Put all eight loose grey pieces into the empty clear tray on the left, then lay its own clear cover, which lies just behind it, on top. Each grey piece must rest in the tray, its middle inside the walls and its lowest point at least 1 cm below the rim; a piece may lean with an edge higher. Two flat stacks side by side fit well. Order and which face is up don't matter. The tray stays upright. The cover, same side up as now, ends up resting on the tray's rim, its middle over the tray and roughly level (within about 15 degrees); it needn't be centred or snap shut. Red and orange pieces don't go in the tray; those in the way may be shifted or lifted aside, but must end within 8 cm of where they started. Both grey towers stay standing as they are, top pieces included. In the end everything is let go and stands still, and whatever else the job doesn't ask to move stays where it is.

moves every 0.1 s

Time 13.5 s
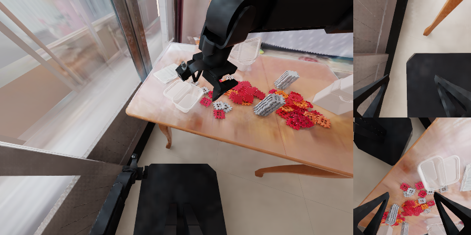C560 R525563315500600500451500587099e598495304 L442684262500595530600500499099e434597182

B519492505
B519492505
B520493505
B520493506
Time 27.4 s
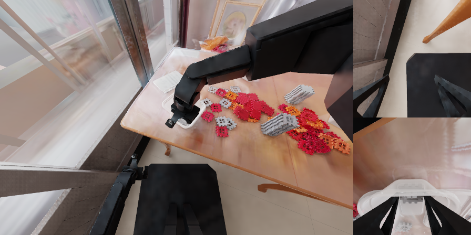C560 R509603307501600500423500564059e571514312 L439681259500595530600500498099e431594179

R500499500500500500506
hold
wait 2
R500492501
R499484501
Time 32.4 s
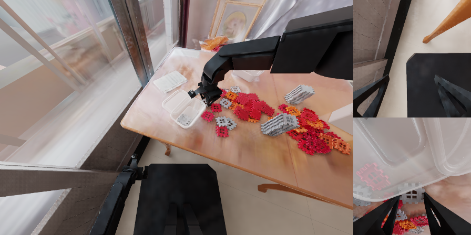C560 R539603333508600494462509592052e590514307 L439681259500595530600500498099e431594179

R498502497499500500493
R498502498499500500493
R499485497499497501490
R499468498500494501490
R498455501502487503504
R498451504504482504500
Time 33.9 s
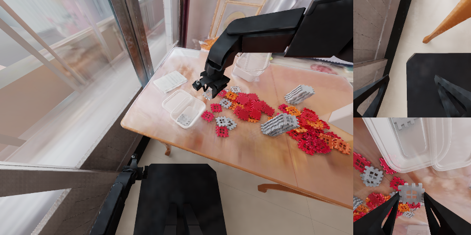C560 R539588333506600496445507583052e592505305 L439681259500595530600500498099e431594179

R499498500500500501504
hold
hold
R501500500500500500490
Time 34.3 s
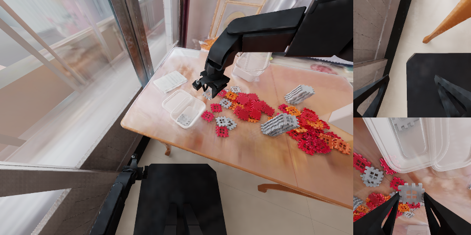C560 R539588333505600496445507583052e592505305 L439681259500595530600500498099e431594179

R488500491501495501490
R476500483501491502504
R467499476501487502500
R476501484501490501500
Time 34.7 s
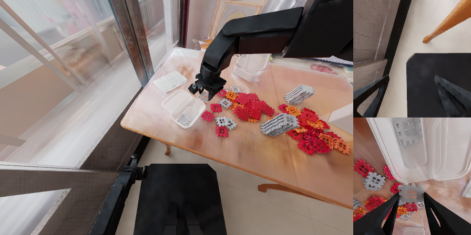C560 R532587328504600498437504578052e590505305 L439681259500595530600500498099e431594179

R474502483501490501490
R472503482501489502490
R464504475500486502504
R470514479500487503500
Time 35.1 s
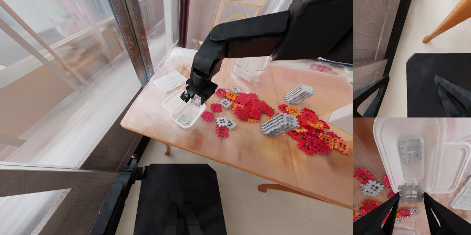C560 R522588322502600501427501568052e585507308 L439681259500595530600500498099e431594179

R481522486500489502500
R490522489498494501490
R492518494499497501490
R493514499500499501504
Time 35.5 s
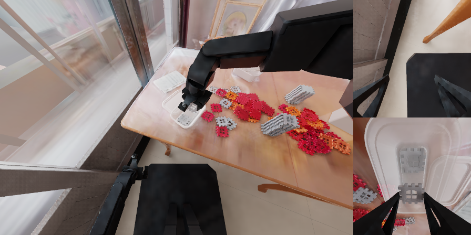C560 R520595319501600500422501563052e584514309 L439681259500595530600500498099e431594179

R495515499
R496510500
R495508501500500500490
R495508502
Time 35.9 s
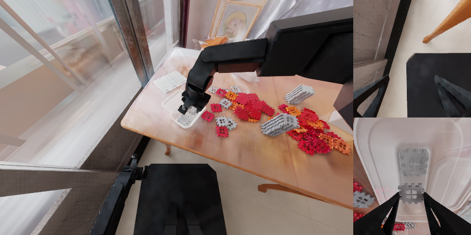C560 R520599318501600500422501562052e583517309 L439681259500595530600500498099e431594179

R495510501500500501504e498514501
R496510500e499514500
R497509501
R499508503500500500490
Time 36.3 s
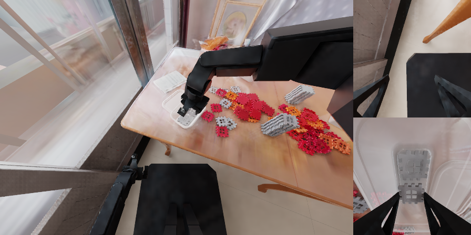C560 R519602318500600500421500562052e583521309 L439681259500595530600500498099e431594179

R498505503
R498504502500501500504
R497502501
R497502501
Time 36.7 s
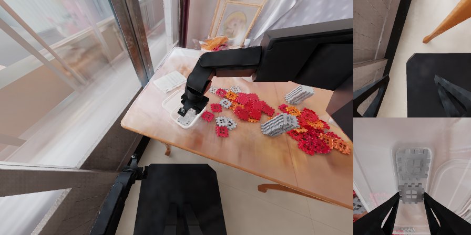C560 R519602318500600500422500562052e583521309 L439681259500595530600500498099e431594179

R497502500500500500490
R497502500
R497502500500500500504
R498501500
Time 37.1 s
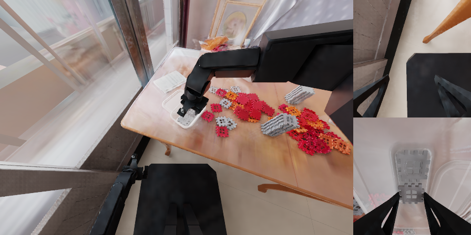C560 R519603318500600500422501562052e583522309 L439681259500595530600500498099e431594179

hold
R500500501500500500490
R500500501
R500500501500500500504
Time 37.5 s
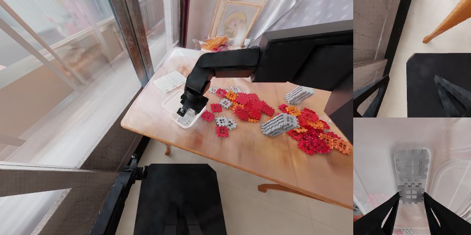C560 R519603319500600500422500562052e583522309 L439681259500595530600500498099e431594179

hold
hold
R500499500500500500514
R500499500500500500509
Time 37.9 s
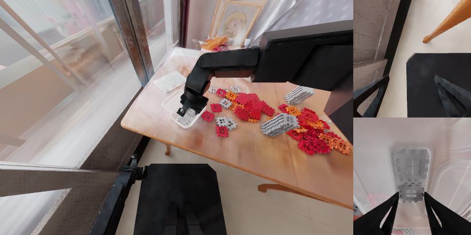C560 R519603319501600500422500562058e583522309 L439681259500595530600500498099e431594179

R500499500500500500506
hold
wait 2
R500491500
R499483501
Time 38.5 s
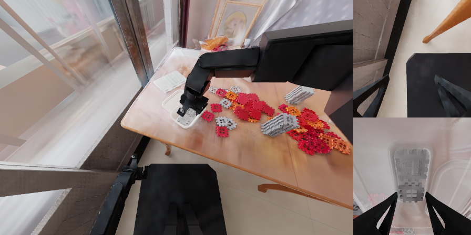C560 R519602319500600499422501563062e583520309 L439681259500595530600500498099e431594179

R499463502
R500448502
R515463497501506498514
R530486490500514497514
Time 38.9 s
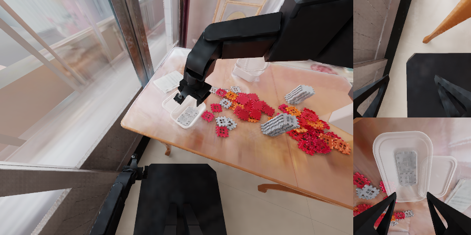C560 R518586320499600501427499568070e584507308 L439681259500595530600500498099e431594179

R545502481496516496508
R547500481496517496500
R542495484498517497500
R540496483497517497500
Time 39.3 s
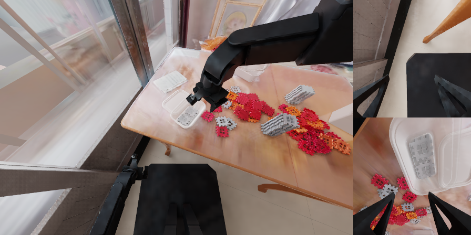C560 R534585312503600497446504584074e599503301 L441680256500595530600500499099e434593176

R541499482496517497500
R539500484497517497500e536499478
R538503484497518498500e535502477
R536506483497518498500
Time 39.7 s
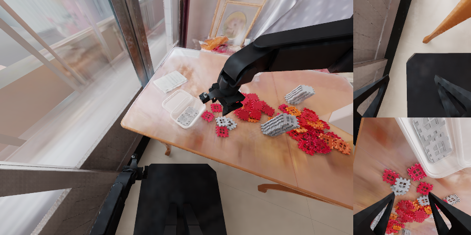C560 R548585308505600494469507595074e611503293 L441680256500595530600500499099e434593176

R529515483495518497500
R519519485495516498500
R511517487496510499500
R508515488497505499500
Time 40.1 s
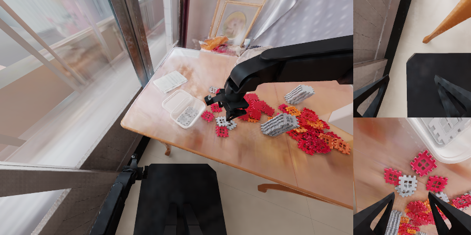C560 R552592308505599490488510599074e614507291 L439681259500595530600500498099e431594179

R506514491498504499500
R506515491497504499500
R506513492498503499500
R506511494499503499500e505511497
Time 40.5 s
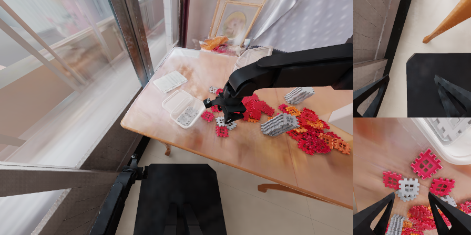C560 R553597306505599489492512599074e614510291 L439681259500595530600500498099e431594179

R506510494498502499500e505511497
R505509495498503500500
R505506499500504500500
R505505501501503500500
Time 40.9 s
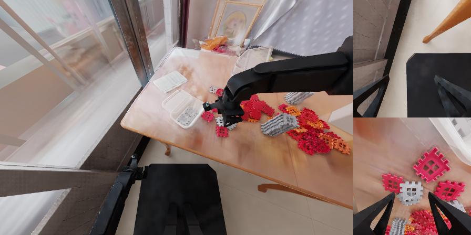C560 R553600304506599487494513599074e614513291 L439681259500595530600500498099e431594179

R505503499
R505501500
R505500500
R505500500
R505501500
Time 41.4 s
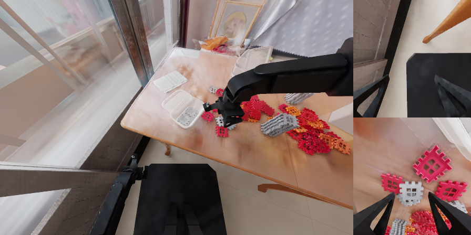C560 R554601304506599487495513599074e615513291 L439681259500595530600500498099e431594179

R503501500
hold
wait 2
R501502500
R501505499
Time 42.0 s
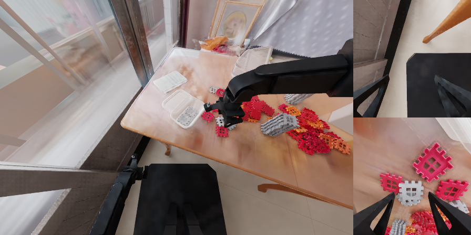C560 R554601304505599488496513599074e615514291 L439681259500595530600500498099e431594179

R501505499
R501504499
R501504500
R500504499
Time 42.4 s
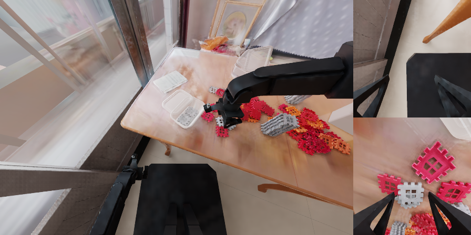C560 R554603304505599488496512599074e615515291 L439681259500595530600500498099e431594179

R500503498499500499471
R500501499499500499471
R500501499499500500483
R499501498499500500494
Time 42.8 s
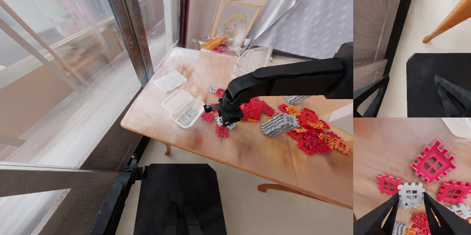C560 R555603304505599488496513599052e616514291 L439681259500595530600500498099e431594179

R500501498499500499494
R499500499500499500493
R499484499500496500490
R500467499500494501504
R497456502503487503500
R499455502504482503500
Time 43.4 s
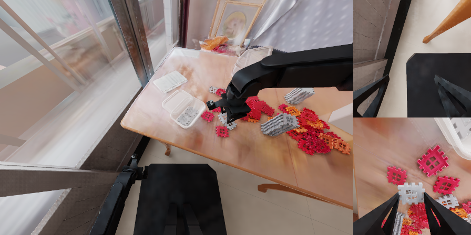C560 R555593304506599488483513598052e616509290 L439681259500595530600500498099e431594179

R498472501503489502500
R497487501502498502490
R499496498
R499497497500500501504
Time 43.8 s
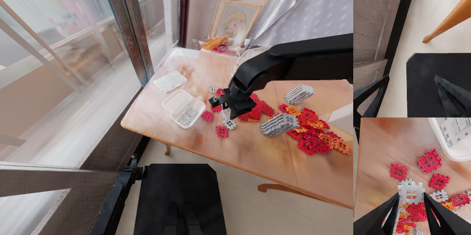C560 R555589305506599491478511597052e617506289 L439681259500595530600500498099e431594179

R499497497
R499497497
R499497498
R499497500500500500490
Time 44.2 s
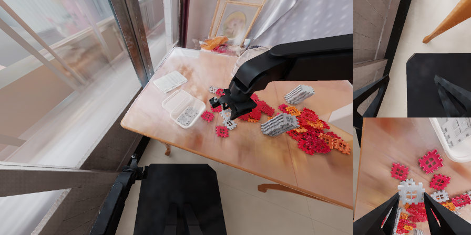C560 R555588304505599490477511597052e617506288 L439681259500595530600500498099e431594179

R499498500500499500504
hold
hold
hold
R484499502501494501500
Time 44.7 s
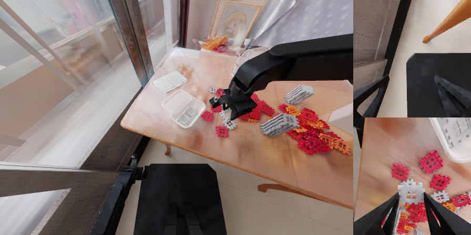C560 R554588304505599490477511597052e617506288 L439681259500595530600500498099e431594179

R469499502502489501490
R461500503502486501490
R461501502501485501504
R463503502501486501500
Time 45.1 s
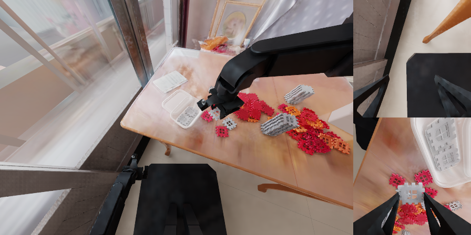C560 R541587305505600493459508591052e606505297 L439681259500595530600500498099e431594179

R464504504502488501500
R463503504502487502500
R462503504501487502500
R462503504501488501490e462501518
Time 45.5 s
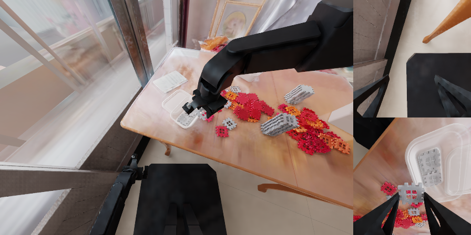C560 R526587305503600496443505582052e594506304 L439681259500595530600500498099e431594179

R462504504502487501490
R463504505502487501504
R464503505502489501500
R474514504502489501500
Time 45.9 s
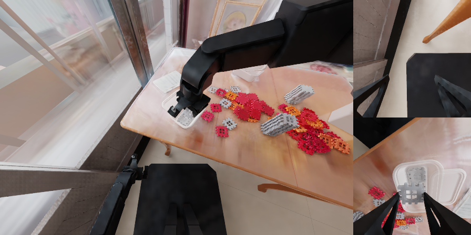C560 R513588307502600500428501570052e581508309 L439681259500595530600500498099e431594179

R483522502501488501500
R489524499499492501500
R492520500500496501500
R495515501
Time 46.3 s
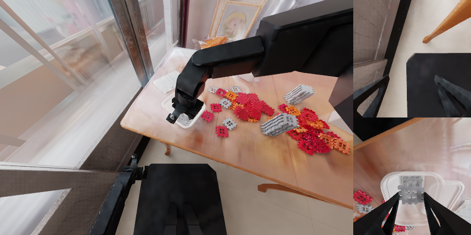C560 R510595307500600501422500562052e577514311 L439681259500595530600500498099e431594179

R498514500
R498510501
R497509500
R497509501
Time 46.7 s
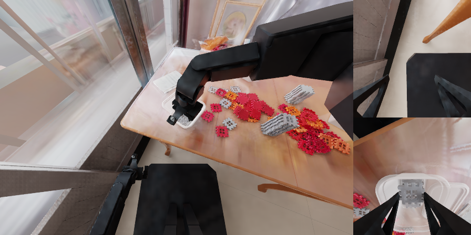C560 R510598307500600501422500562052e577517311 L439681259500595530600500498099e431594179

R497511500
R497511500
R497511500
R497508500
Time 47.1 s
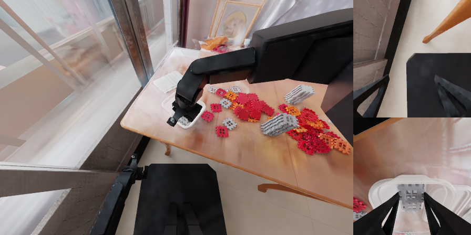C560 R510601307500600500422500562052e577519311 L439681259500595530600500498099e431594179

R498506499
R498504500
R498504500
R498504500
R498504500
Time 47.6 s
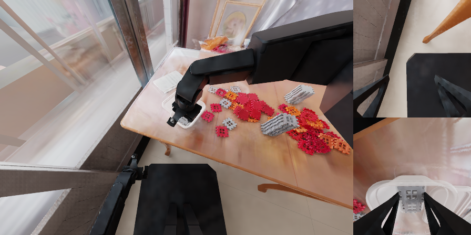C560 R510601307500600500422500562052e577520311 L439681259500595530600500498099e431594179

R498502499
hold
hold
hold
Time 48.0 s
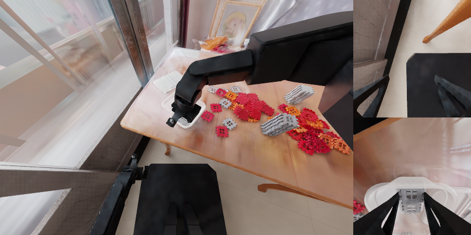C560 R509602307500600500421500562052e576520311 L439681259500595530600500498099e431594179

R500500500500500499514
R500500500500500499510
R500500499499500500506
hold
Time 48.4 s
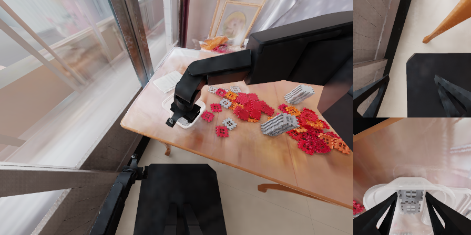C560 R509602307500600500421500562062e575520311 L439681259500595530600500498099e431594179

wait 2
R501492501
R501484502
R500466503
R499453504
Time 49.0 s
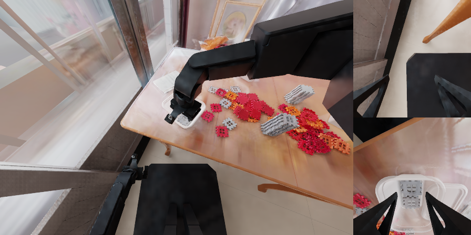C560 R509594307500600498422502563062e577515311 L439681259500595530600500498099e431594179

R514465502503501500513
R529484498502504500513
R541494492499506501508
R528496493499503500500
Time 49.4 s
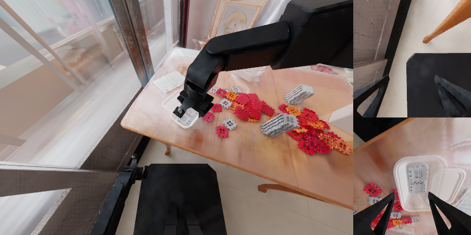C560 R520586306500600500426500567074e587507306 L441680256500595530600500499099e434593176

R526496493499502500500
R530496494500503500500
R541495495500506500500
R529495497501504500500
